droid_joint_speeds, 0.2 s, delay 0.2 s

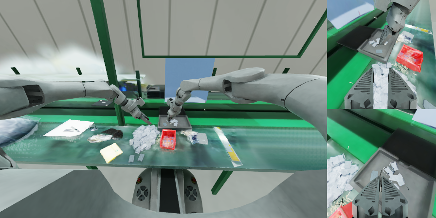R joints 8 -16 -110 -55 108 -50 -5, 441 -23 65, 35 23 -91, 56 -83 0, 6. L joints -6 60 102 -91 -58 33 -40, 357 149 119, 25 -53 -81, -91 -42 0, 54. Base. Camera -238 26 575, 87 0 -50, 0 -100 0

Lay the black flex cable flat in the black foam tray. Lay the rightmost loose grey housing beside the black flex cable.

[-0.12, 0.07, -0.05, 0.12, -0.08, 0.12, 0.06, 1.00, 0.00, 0.00, 0.00, 0.00, 0.00, 0.00, 0.00, 0.53, 0.000, 0.000, 0.00]
